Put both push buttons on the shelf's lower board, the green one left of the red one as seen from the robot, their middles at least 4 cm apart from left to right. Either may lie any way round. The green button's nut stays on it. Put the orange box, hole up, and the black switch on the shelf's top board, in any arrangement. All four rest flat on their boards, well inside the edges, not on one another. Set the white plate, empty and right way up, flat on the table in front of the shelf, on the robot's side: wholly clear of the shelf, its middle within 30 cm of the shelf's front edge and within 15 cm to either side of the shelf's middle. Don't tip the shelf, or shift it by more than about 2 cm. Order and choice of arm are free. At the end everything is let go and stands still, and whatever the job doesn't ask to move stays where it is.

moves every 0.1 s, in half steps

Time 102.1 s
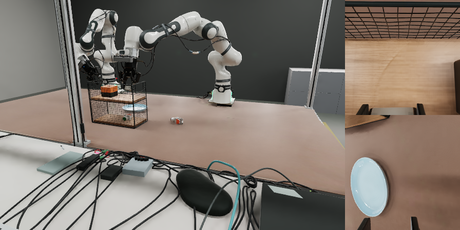C517 R363567686560576474431566530045e355442790 L432564595487597477407496537052e550474651

L464538430489500495490
L474526450489500495490
L484518465488500493490
L492514469488500493490
L496506476488500493490
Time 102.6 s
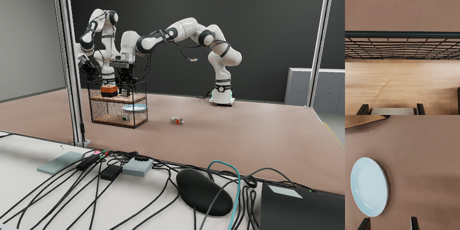C517 R363567686560576474431566530045e355442790 L428570589486597478407495537052e545483648

L497506478488500493490
L498504479488500493490
L501504480488500493490
L501504480488500493490
L502504482488500493490
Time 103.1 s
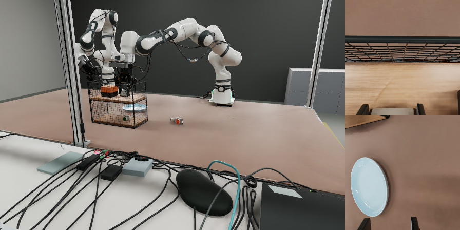C517 R363567686560576474431566530045e355442790 L427570588487597477407496537052e544484648

L502504484488500493490
L502504489492500496490
L502504492
L503504493
L504504495
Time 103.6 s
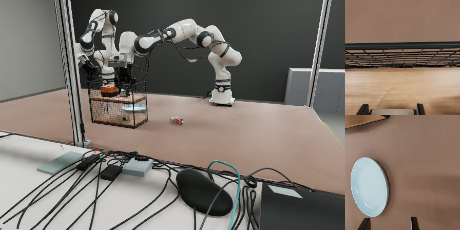C517 R363567686560576474431566530045e355442790 L427570587489596473408500538052e542485649

L503504498
L504502499
L503502501
hold
L503502501500498500526
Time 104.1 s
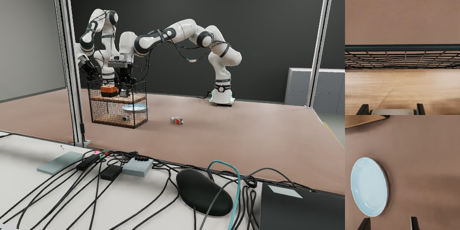C517 R363567686560576474431566530045e355442790 L427570586489596473407500538052e542485649

L503502501500500500526
L503502501500500500526
L501502504501500502519
L497494507501500502506
L494488506
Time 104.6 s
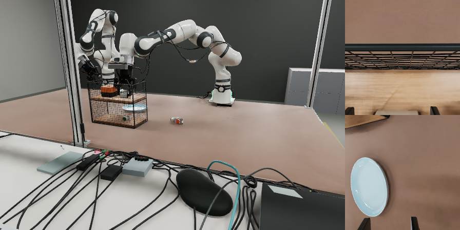C517 R363567686560576474431566530045e355442790 L428572586490596473407501537078e542486649

L494486506
L494486506
L496488505
L499490503
L501494502
hold
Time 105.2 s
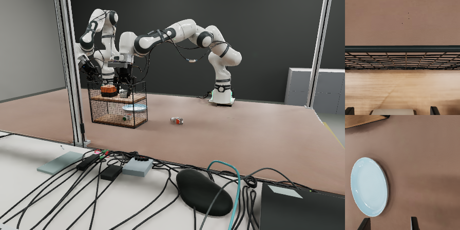C517 R363567686560576474431566530045e355442790 L427570586489596473407500537078e542485649

L508464512
L513428523
L522390533502502499500
L534368540503504498500
L563380523510524493490
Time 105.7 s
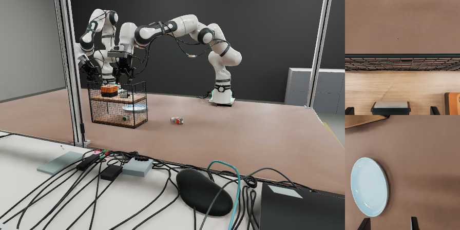C517 R363567686560576474431566530045e355442790 L427554588487595471408499538078e546479651

L587404501515542490490
L608444472519560485491
L618474454521570484500
L618496451521576484500
L615504456519580485500
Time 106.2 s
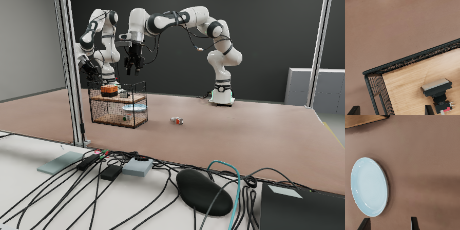C517 R363567686560576474431566530045e355442790 L445542579487598483428502569068e559470648

L615510463517582489500
L619510470515584490500
L629520478511584495500
L638530484507584500500
L641546496505580508500e606438523
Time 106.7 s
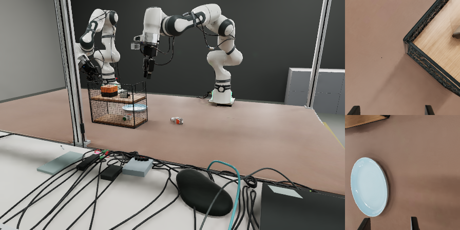C517 R363567686560576474431566530045e355442790 L467544568485599495472500596068e573467643

L641558503504574517500e610436533
L642572512502568525500
L639580519501562531500
L637590527503556537500
L632596530506552542500
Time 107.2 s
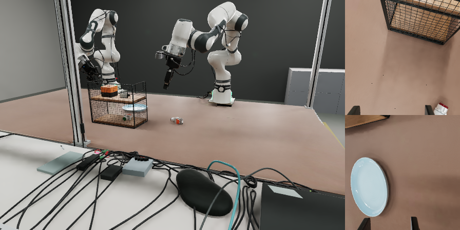C517 R363567686560576474431566530045e355442790 L493559567469595507514497599068e595461644

L627608536510550551500
L618614537513548561500
L601624541520544571500
L584630541528540580500
L544628541529532577500
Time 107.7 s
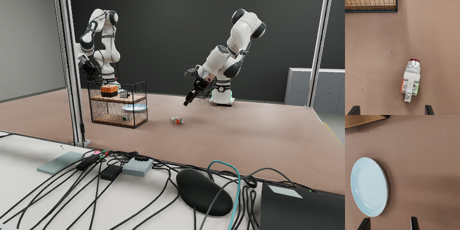C517 R363567686560576474431566530045e355442790 L521584575448581529544496590068e620471639

L512624544530528571500e613690421
L471610543523520554500
L445596536515514538500
L446556519508508523500
L459526503502506511500
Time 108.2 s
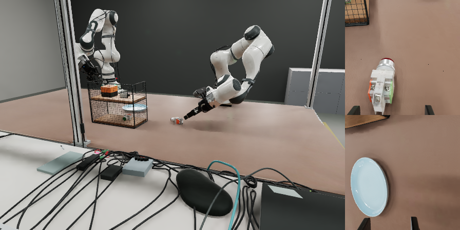C517 R363567686560576474431566530045e355442790 L520604584433559544553497585068e634496629

L476506489498504504500
L490500485
L497500488
L499502491
L499502496
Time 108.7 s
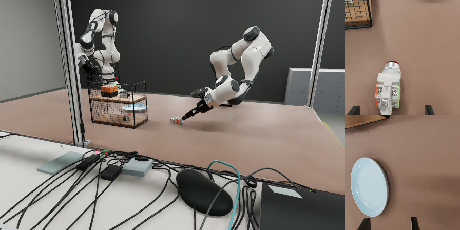C517 R363567686560576474431566530045e355442790 L518604583432559544554499584068e633497628

hold
hold
hold
hold
L501496502
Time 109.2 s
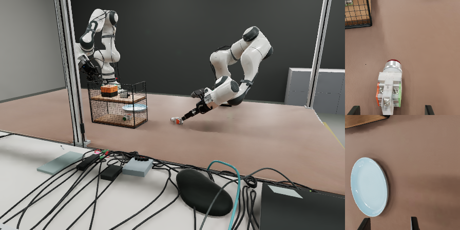C517 R363567686560576474431566530045e355442790 L518605582432559544554499584068e632497627

L503496501
hold
hold
hold
hold
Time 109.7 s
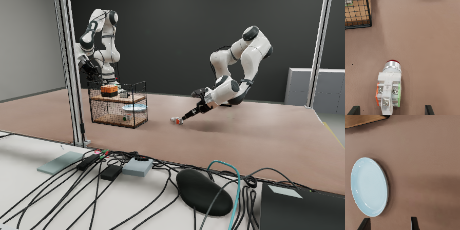C517 R363567686560576474431566530045e355442790 L518604582433559544554499584068e631497627

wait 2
L476508506499502503500
L453516512499506503500
L439526521
L435534521
L437540517
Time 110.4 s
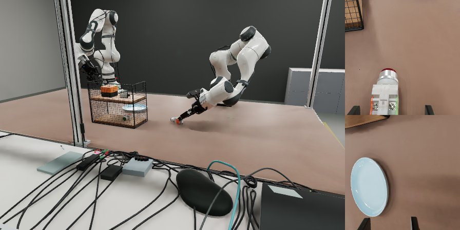C517 R363567686560576474431566530045e355442790 L512607587436560547559499581068e627497625

L442542517501496504500
L458532509502494506500
L471520500502492506500
L481512493502492506500
L486506490502492506500
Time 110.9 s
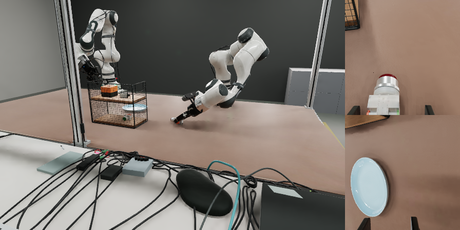C517 R363567686560576474431566530045e355442790 L507611589436560548559498581068e624499623

L487504492501494504460
L486504493502494506460
L487504494502494506460
L488502496502496503460
L492498498502498503465
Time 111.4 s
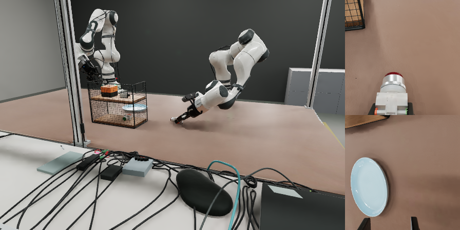C517 R363567686560576474431566530045e355442790 L506612588434559546557499582031e624501623

L497498499501498502469
L500498500500500500469
L503498501499500498469
hold
L504500502
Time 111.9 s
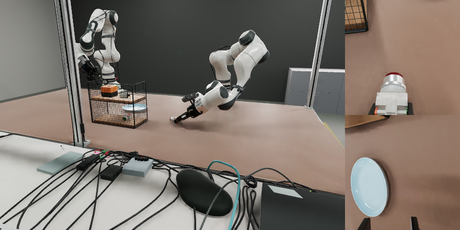C517 R363567686560576474431566530045e355442790 L505611588433558546556500583031e625503622

L504500502
L504500502
L504472502
L504442502
L505416504
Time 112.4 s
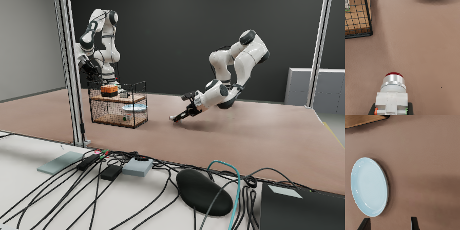C517 R363567686560576474431566530045e355442790 L504607586432557545555501583031e626502623

L512400511
L519426518501504494490
L523458523502504492490
L521484525502504492490
L516496525503504493490
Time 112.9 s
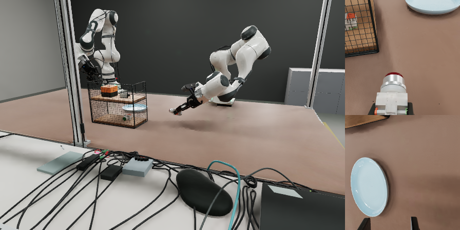C517 R363567686560576474431566530045e355442790 L504597586432558544555501583031e628496626

L513498523502504496490
L512498518
L512498514
L511496510
L508496504
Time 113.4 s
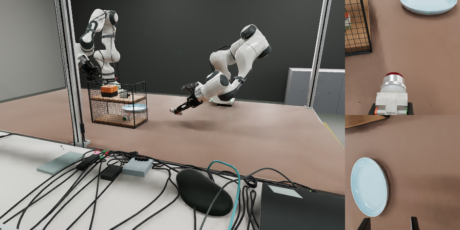C517 R363567686560576474431566530045e355442790 L505597588433559546556499583031e628495626

L504498502
hold
hold
L494502499
L493502497
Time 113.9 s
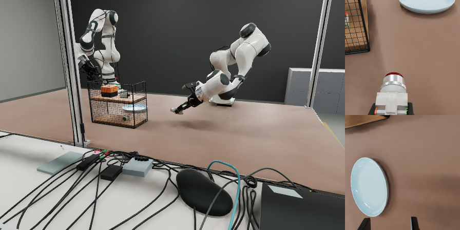C517 R363567686560576474431566530045e355442790 L506596589434559546557499582031e627492627

L493502497
L493500497
L493500497
L493500497
L493502497
L493502497
L495502496
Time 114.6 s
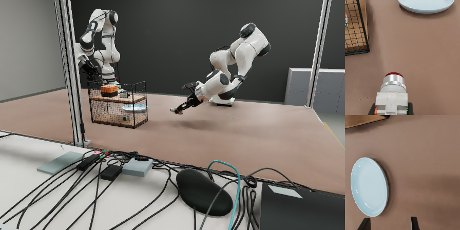C517 R363567686560576474431566530045e355442790 L506596589434559546557499582031e627493627

L497500495
L497500495
L497500495
L497500495
L497500495
L498500497
hold
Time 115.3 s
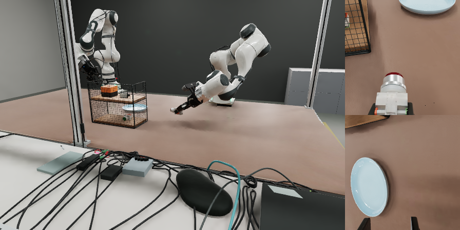C517 R363567686560576474431566530045e355442790 L506596588433559546557499582031e627493627

hold
hold
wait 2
L489488524493496483490
L478476546488494467490
L465462578481484446490
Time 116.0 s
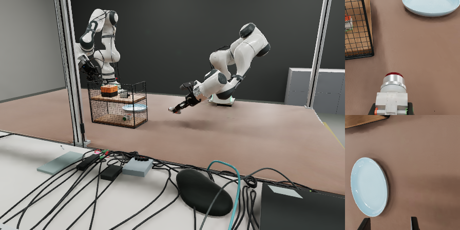C517 R363567686560576474431566530045e355442790 L501594590434561544554499584031e624490628

L470456604476478427490
L484460611473468415490
L502468604471462409490
L518478582470452414490
L524482558468448423490
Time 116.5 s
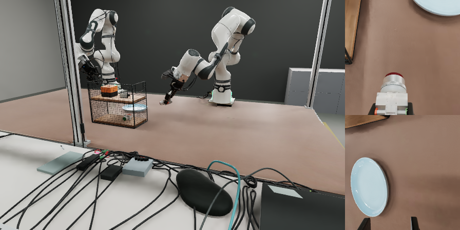C517 R363567686560576474431566530045e355442790 L489587610459587528535487593031e601462643

L528486535470444436490
L525488520472444447490
L515490512475444459490
L507492510479446464490
L496496512481446472490
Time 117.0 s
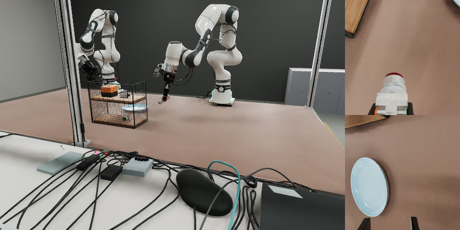C517 R363567686560576474431566530045e355442790 L486585619480598508500492600031e582451662

L487496513484446475490
L475492509485442481490
L467488508485442484490
L456490505483440492490
L448492505482440498490
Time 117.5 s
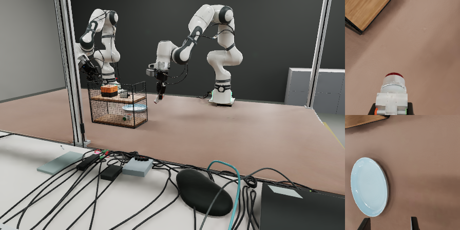C517 R363567686560576474431566530045e355442790 L478584625487599496465500594031e574451665

L441498508482444505490
L432504509481446510490
L425508506479452516490
L421512507480456520490
L422512506479460523490
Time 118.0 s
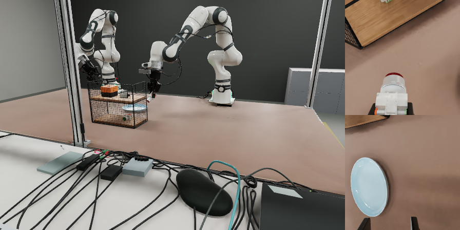C517 R363567686560576474431566530045e355442790 L464583631483597480437505578031e567453668

L421512504479462523490
L423510503478466524490
L421508504476468525490
L418506503474470526490
L417506504472472526490
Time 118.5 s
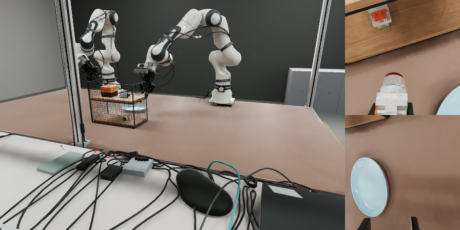C517 R363567686560576474431566530045e355442790 L450585636475590464422504563031e557457670

L411506503465470528490
L406506502462468530490
L382512496453466534490
L362516490448466537490
L361530460452472532490
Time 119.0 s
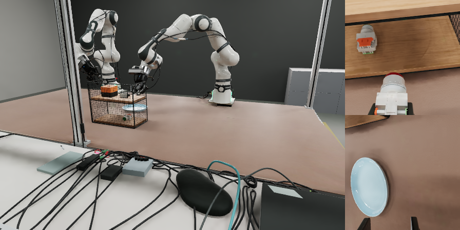C517 R363567686560576474431566530045e355442790 L432587640470573438411503545031e543465675

L366542430460478526490e384622521
L391552392473486518490e409620496
L410552363483490514490
L426548350488494510490
L432544353491498508490
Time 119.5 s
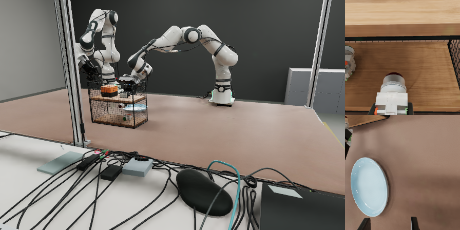C517 R363567686560576474431566530045e355442790 L416597625472562427407501536031e528484676

L437540367493502507490
L439540378493504504490
L451532403493506504490
L459526427495506503490
L467520445494506502490
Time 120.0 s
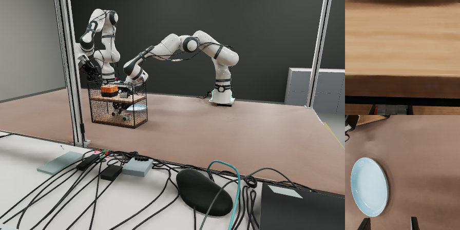C517 R363567686560576474431566530045e355442790 L409605609472562426406499535031e524498669

L473514455492506503490
L479506464494506502490
L485500469494504502490
L489496472494504502490
L492496474494504502490
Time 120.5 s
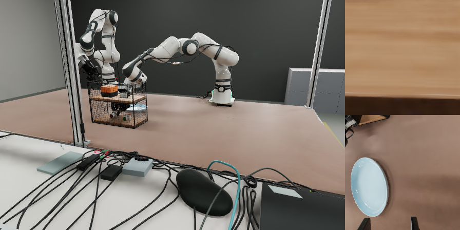C517 R363567686560576474431566530045e355442790 L407607607471561426407499536031e523502668

L494496476494504502490
L494494476494504502490
L495494477496504501490
L496498483
L497500492
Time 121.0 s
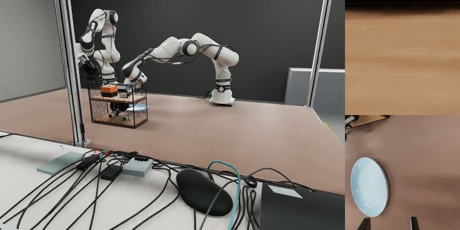C517 R363567686560576474431566530045e355442790 L406606604470559425407500537031e523503667

hold
L498500504
L499498506
L499498506
L501498504
L501498504
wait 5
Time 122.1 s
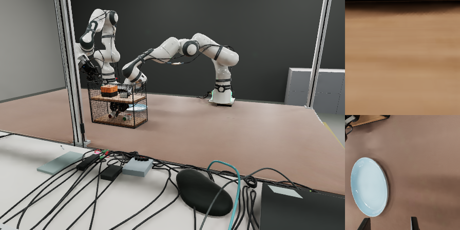C517 R363567686560576474431566530045e355442790 L406606604469559426407500538031e523503667

L502498499500500500525
L502498499500500500525
L502498499500500500525
L502498499500500500516
hold
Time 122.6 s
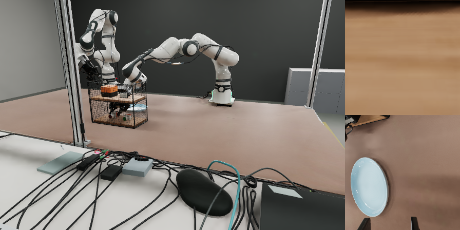C517 R363567686560576474431566530045e355442790 L406606604469559426407500538056e523503667

hold
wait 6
L516482532
L530462564
L546442603
L561424630
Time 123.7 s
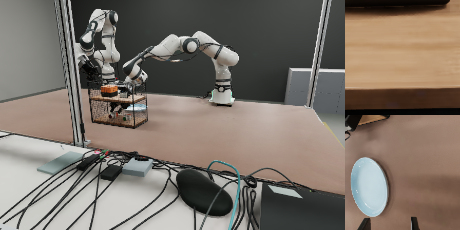C517 R363567686560576474431566530045e355442790 L407602612468560427408500540056e525497670

L575414640
L584412639498494501500
L591416634498494501500
L593422630500492500500
L590432618500492500500
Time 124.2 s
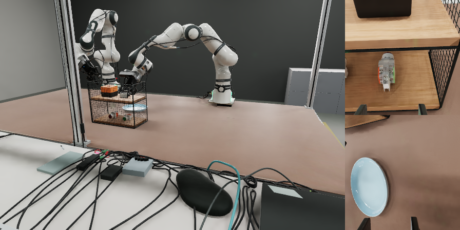C517 R363567686560576474431566530045e355442790 L415586638466558426409500541056e532477680

L586438609503490501500
L569462572504490499500
L553482537504490499500
L541500511506488501500
L533510500507488500500
